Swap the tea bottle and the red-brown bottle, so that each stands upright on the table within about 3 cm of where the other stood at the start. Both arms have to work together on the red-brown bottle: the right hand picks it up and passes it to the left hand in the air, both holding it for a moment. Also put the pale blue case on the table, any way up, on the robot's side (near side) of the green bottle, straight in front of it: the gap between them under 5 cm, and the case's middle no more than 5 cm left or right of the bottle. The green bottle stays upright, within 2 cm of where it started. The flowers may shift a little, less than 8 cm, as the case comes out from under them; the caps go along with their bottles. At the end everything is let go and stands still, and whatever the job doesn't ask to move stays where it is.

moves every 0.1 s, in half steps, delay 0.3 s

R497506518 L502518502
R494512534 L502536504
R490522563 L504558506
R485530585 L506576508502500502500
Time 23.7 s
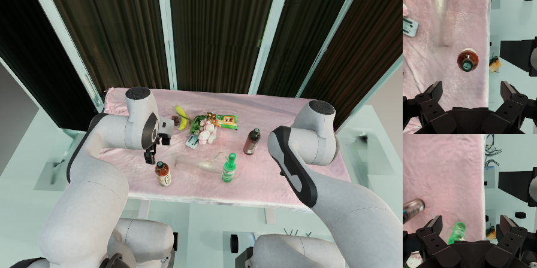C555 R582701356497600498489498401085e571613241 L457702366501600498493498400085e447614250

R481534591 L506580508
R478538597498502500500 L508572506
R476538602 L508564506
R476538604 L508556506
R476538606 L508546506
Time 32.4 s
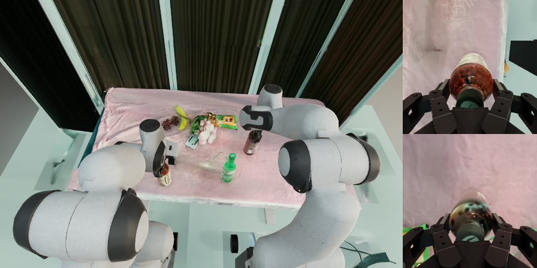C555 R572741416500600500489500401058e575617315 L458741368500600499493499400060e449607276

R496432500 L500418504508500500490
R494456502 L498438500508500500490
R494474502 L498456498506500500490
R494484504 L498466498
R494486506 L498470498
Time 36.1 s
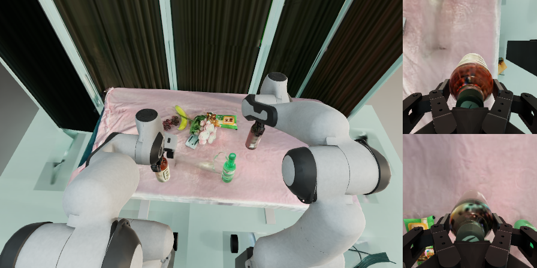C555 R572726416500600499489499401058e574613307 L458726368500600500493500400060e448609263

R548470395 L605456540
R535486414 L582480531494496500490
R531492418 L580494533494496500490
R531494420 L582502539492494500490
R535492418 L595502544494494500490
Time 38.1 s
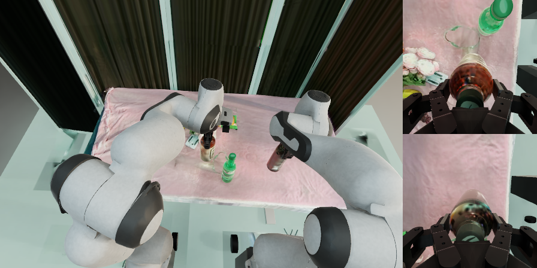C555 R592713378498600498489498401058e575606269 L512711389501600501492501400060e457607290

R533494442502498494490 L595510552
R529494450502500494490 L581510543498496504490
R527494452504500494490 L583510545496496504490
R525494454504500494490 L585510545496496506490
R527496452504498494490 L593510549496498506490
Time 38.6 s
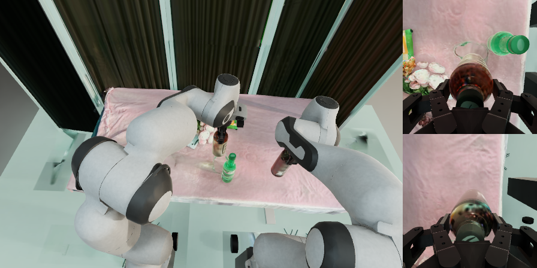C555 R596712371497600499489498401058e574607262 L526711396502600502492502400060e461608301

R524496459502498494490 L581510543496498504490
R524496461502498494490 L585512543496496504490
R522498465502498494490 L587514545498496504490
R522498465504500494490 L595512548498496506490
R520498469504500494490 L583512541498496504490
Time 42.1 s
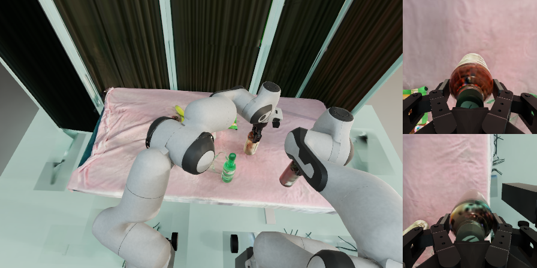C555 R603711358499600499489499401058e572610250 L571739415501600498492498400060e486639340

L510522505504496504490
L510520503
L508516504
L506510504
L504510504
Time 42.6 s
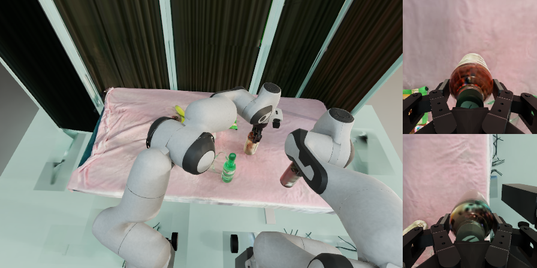C555 R603711358500600499490499401058e572610249 L571741415500600499493499400060e486639340

L502510504
L502510504
L502510504
L502510502
L502510500
L500510500
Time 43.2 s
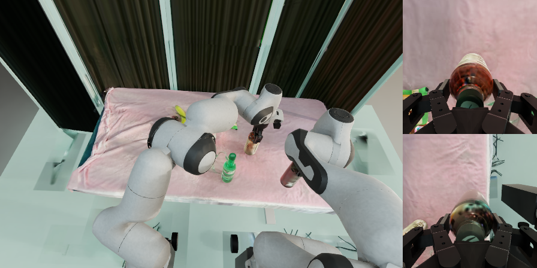C555 R603711358500600499490499401058e572610249 L572741416500600500493500400060e487640340

L500510500
L500508500
L500508500
L500508500
L500508500500500500525
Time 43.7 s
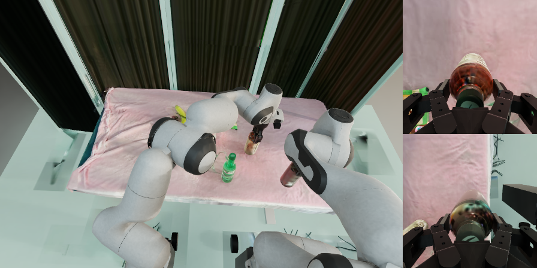C555 R603711358500600500489500401058e571610249 L572741416500600500493500400060e487640340

L500508500500500500525
L500508500500500500525
L500510498500500500519
L498514496498500502511
L496516494
L496516494
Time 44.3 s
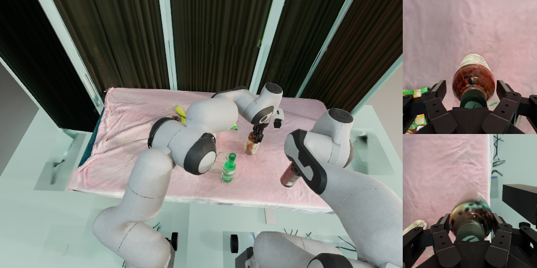C555 R603711358500600500489500401058e571610249 L572740417500600501494501400078e487640340

L496516494
L496516494
L496516494
L496514494
L498510494
L498504496
L498480498
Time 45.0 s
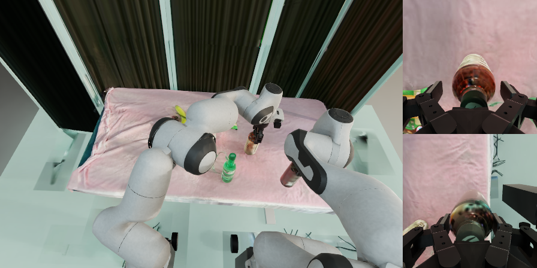C555 R603711358500600500489500401058e571610249 L572741416500600500494500400085e487640340

L498456498
L494416498500490500500
L486382495500480500500
L457384491500468498500
L433402486498460498500
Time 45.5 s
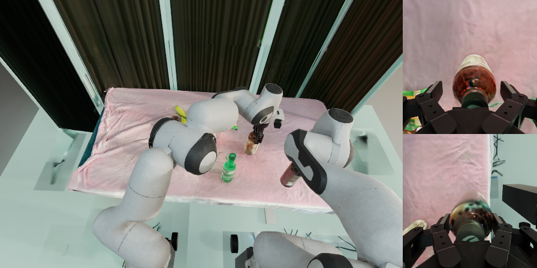C555 R603711358500600500489500401058e571610249 L573740417500600501494501400085e487640340

L429436480494464498500
L408476475492468498500
L400504470492470498500
L392518470494468496500
L414514471496476494500
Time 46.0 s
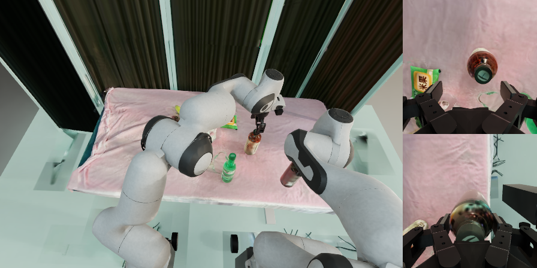C555 R603711358500600500489500401058e571610249 L567723420500600504513504401085e483633336

L412512471498476494500
L410512469498474494500
L402514470498470494500
L420510471498476494500
L416510473500476492500
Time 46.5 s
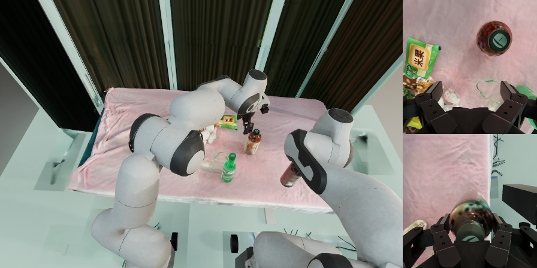C555 R603711358500600500489500401058e571610249 L552727421499600503529503404085e477627333

L414512473500474492500
L404514474500472492500
L420510473500476494500
L418510473500476494500
L418512473500474492500
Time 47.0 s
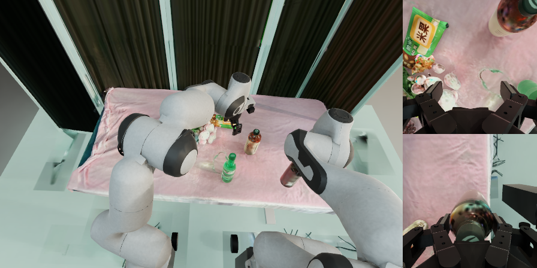C555 R603711358500600500489500401058e571610249 L537731421500600503543503410085e472623330

L410514473500470492500
L424510474500476492500
L420512475500476494500
L418512475500474492500
L410516475500470492500
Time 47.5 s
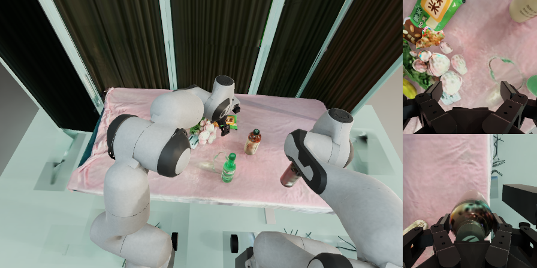C555 R603711358500600500489500401058e571610249 L522735422500600504556503418085e468620327

L426510474500476492500
L424514476502474494500
L424516476502472494500
L416522477502468492500
L432516476502474492500
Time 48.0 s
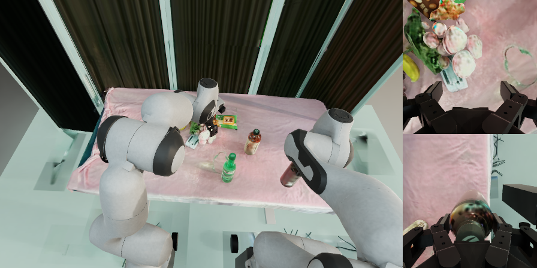C555 R603711358500600500489500401058e571610249 L507739422500600504568503427085e464618326

L443532477502472492500
L459540478502472494500
L467546480502472494500
L473548482500476494500
L479542485500480494500
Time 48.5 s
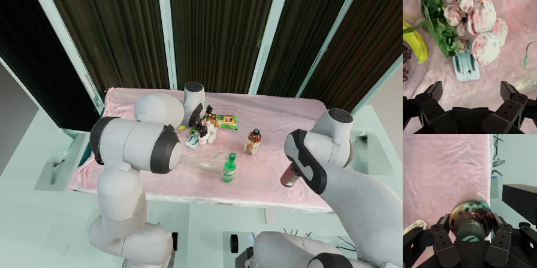C555 R603711358500600500489500401058e571610249 L494744423500600505579503439085e461618326

L487538489500484494500
L495532490500486494500
L499528490502486494500
L499526490502488494500
L499524490500488494500
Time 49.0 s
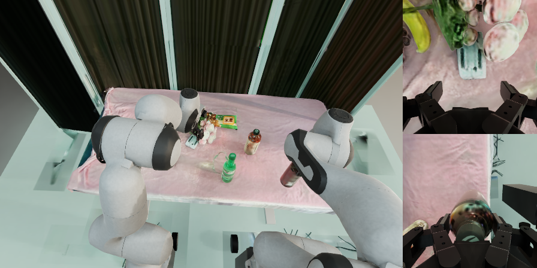C555 R603711358500600500489500401058e571610249 L490751422500600505585503448085e461619328

L499524490500490494500
L499524490500490494500
L499520490500492494500
L499514490500492494500
L501508490500494496500
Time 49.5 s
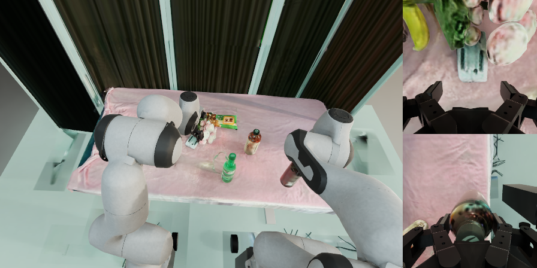C555 R603711358500600500489500401058e571610249 L490755422501600506588502452085e462621330

L501504490502494496500
L502502492502496496500
L499502490
L499504490
L499504488
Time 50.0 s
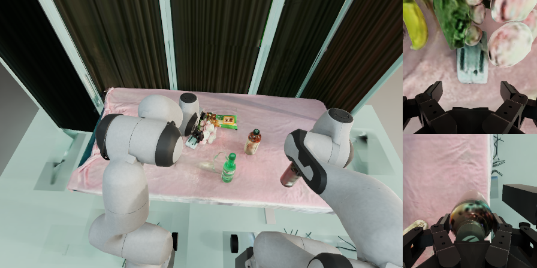C555 R603711358500600500489500401058e571610249 L490757422501600506589502454085e462621331

L499504488
L499504488
L499504488
L499504488
L499502488
L499500490
L500498494
L500494496
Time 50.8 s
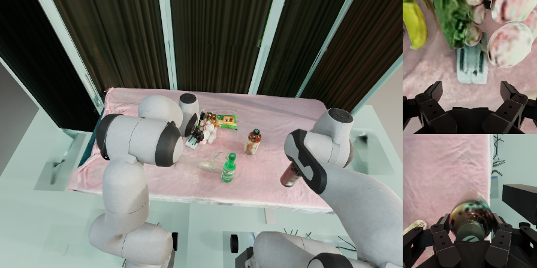C555 R603711358500600500489500401058e571610249 L490758422502600506589501455085e462621331

L500494498
L500494498
L500494498
L500494496
L500494496
L500494496
L500494496
L500494496
L498510498
L498524498
L498542500
L500556502498504500500
L500562506
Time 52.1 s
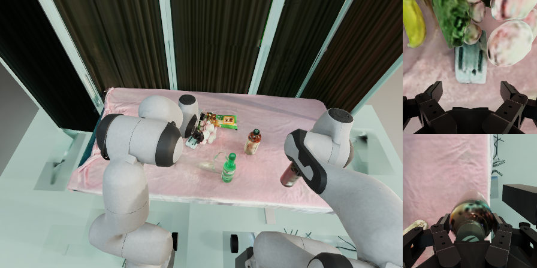C555 R603711358500600500489500401058e571610249 L490758421502600506590501456085e462622332

L502560508
L503548512
L503538514
L505530518
L505528518
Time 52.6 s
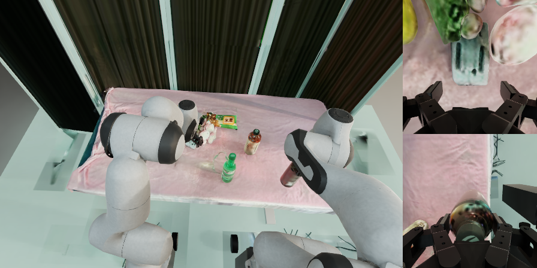C555 R603711358500600500489500401058e571610249 L489766419502600506589500455085e463624335

L505530518500504500500
L505532518
L505532518
L505526518
L505520518
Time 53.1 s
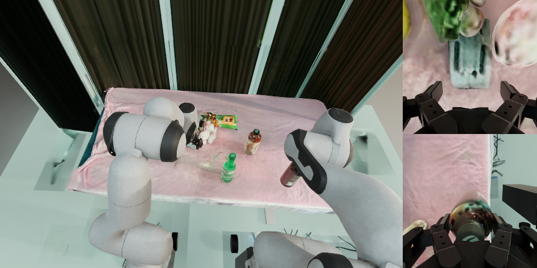C555 R603711358500600500489500401058e571610249 L489770419502600506589500455085e464626337

L505514518
L505512518
L505510514
L502508508
L502506504
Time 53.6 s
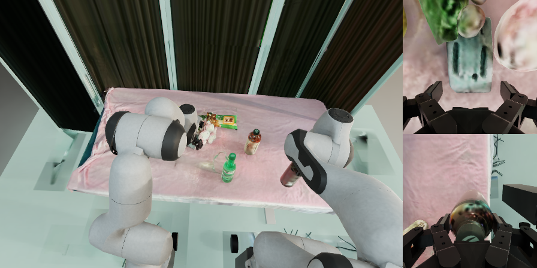C555 R603711358500600500489500401058e571610249 L489772420502600506589500454085e464628339

L502504504
L500504502
L500504502
L500504502
L500504502
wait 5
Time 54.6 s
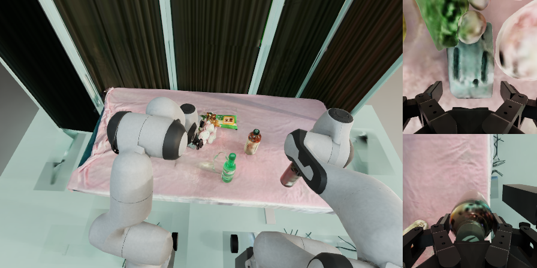C555 R603711358500600500489500401058e571610249 L490773421503600506589501454085e464629340

hold
hold
L500498498500500500460
L500498498500500500460
L500498498500500500460
L500498498500500500460
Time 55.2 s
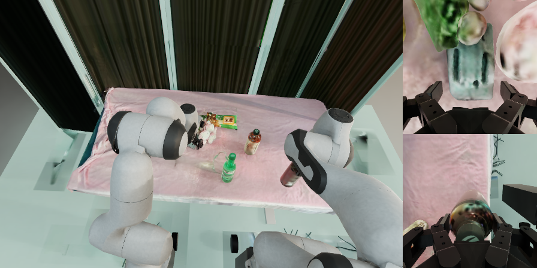C555 R603711358500600500489500401058e571610249 L490774422503600506589500454083e464629341

L500498498500500500460
L500500498500500500460
L500500498500500500460
L500500498500500500460
hold
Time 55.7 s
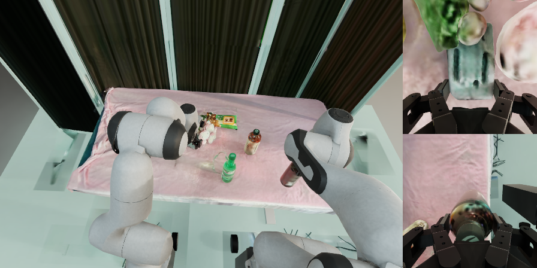C555 R603711358500600500489500401058e571610249 L490774422503600506589501454062e464629341

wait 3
L498488496
L498478492
L488474475
L477472455
L468472438
L466474432
L466474438
L471476446
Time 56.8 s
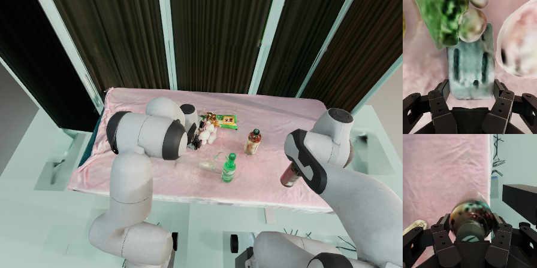C555 R603711358500600500489500401058e571610249 L489773420502600505588501453062e464628339

L480478463
L482480469
L486482473
L486484475
L486484475
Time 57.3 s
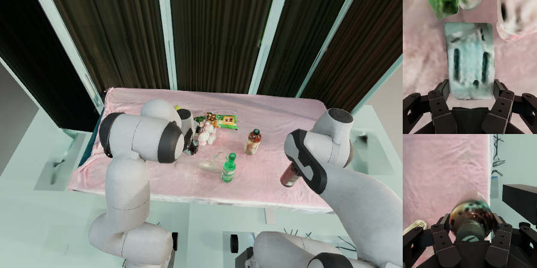C555 R603711358500600500489500401058e571610249 L484772411502600504588501453062e462624335

L484484475
L485484477
L487484479
L489484485
L493484490
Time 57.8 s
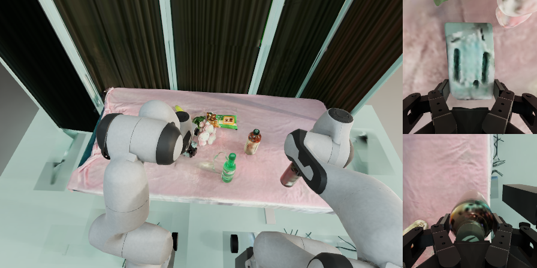C555 R603711358500600500489500401058e571610249 L483771407502600504588501453062e462622333

L496484494
L496486496
L496486496
L496486494
L496486494
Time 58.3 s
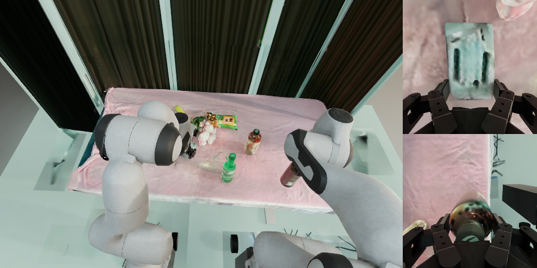C555 R603711358500600500489500401058e571610249 L482771405502600504588501453062e461621332

L496486494
L496486496
L496486496
L496488496
L498490496
L498492496
L498492496
L500494496
L500494498
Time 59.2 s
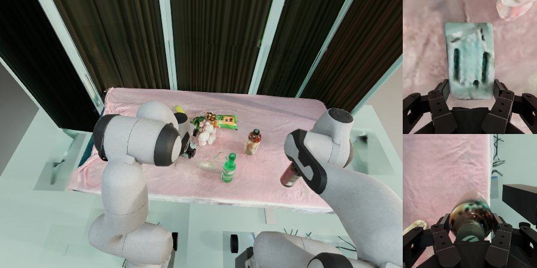C555 R603711358500600500489500401058e571610249 L481770405502600505588501453062e461621331

L500496498
L500496498
L500496498
L502496498
L502496498
L502496498
L502496498
L502496498
L502496498
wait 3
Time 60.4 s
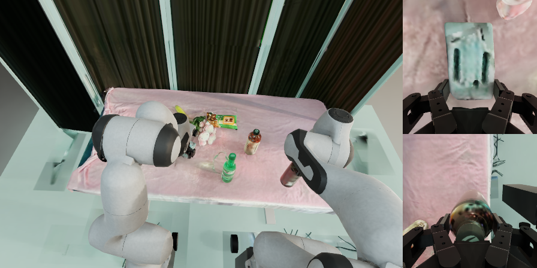C555 R603711358500600500489500401058e571610249 L481770405502600506589501454062e460620330

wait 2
L495490488500508500490
L490478473500514500490
L497470446500522500490
L502466424500528500490
L509466409500530500490
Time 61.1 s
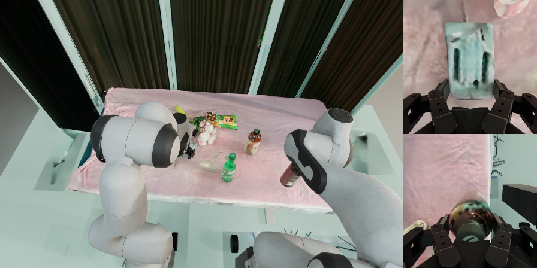C555 R603711358500600500489500401058e571610249 L481769404503600506588500452062e460619329

L518474401500532500490
L522482401500532500490
L526488400502532500490
L520492425502524500490
L520492425502522500490
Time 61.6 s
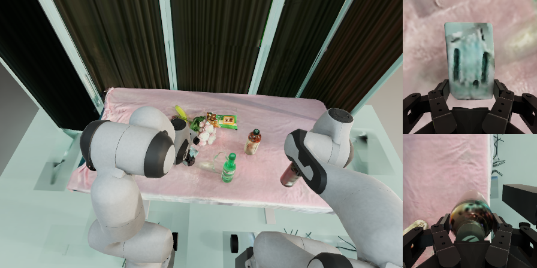C555 R603711358500600500489500401058e571610249 L483765391504600505577500437062e458614320

L524492424502524500490
L529492416502526500490
L526492430502520500490
L532490430502522500490
L540490430502526500490
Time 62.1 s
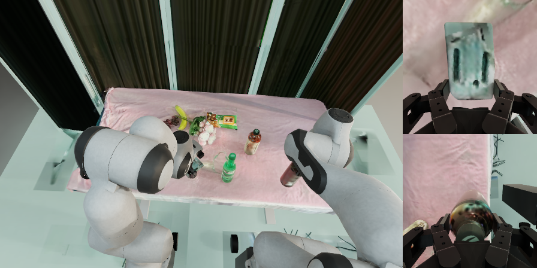C555 R603711358500600500489500401058e571610249 L487764375505600504566500425062e459611311

L548490423502530500490
L542492437502524500490
L551492443502528500490
L561492446502532500490
L565492450502532500490
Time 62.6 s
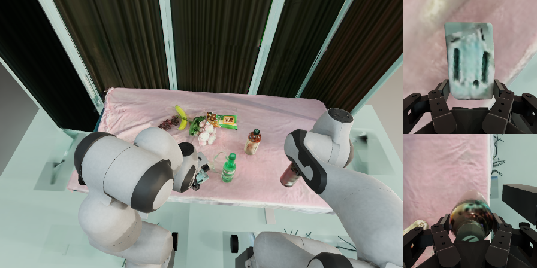C555 R603711358500600500489500401058e571610249 L493764361506600503553499415062e461609304

L580494463500536500490
L591494477500538500490
L587496489500536500490
L590510503498532500490
L587524507496526500490
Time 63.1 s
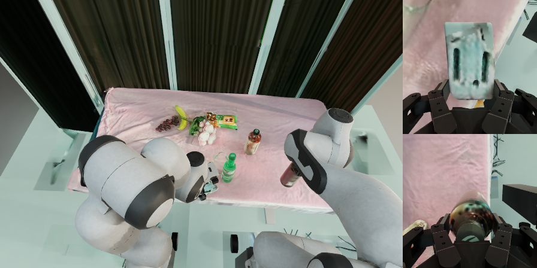C555 R603711358500600500489500401058e571610249 L503763351506600503535501406062e463608299

L583536509494520500490
L575540510494516502490
L561538510494510500490
L545540513494504500490
L533540514
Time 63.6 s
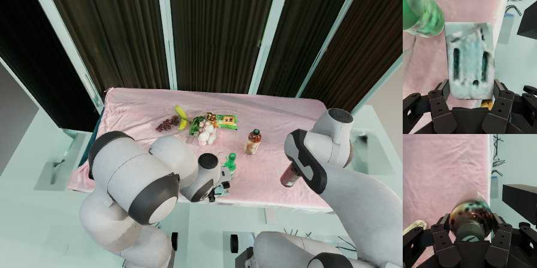C555 R603711358500600500489500401058e571610249 L516763350507600504516503401062e465610303

L527538514
L525536515
L525534513
L525534513
L525534513
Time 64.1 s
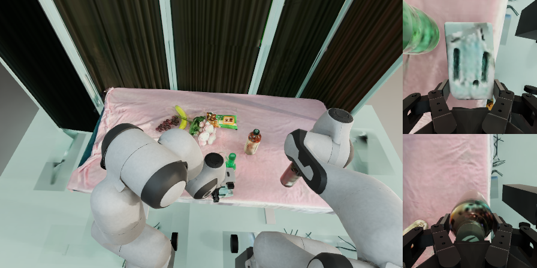C555 R603711358500600500489500401058e571610249 L521768351507600501512501401062e469613311

L523530511
L519524509
L517520509
L515516509
L515514509
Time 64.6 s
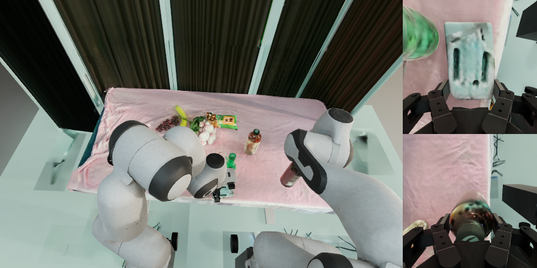C555 R603711358500600500489500401058e571610249 L522771352507600501512500401062e471615315

L514514507
L514514507
L514514507
L514514507
L514514507
L514514505
L510510503
L506506502
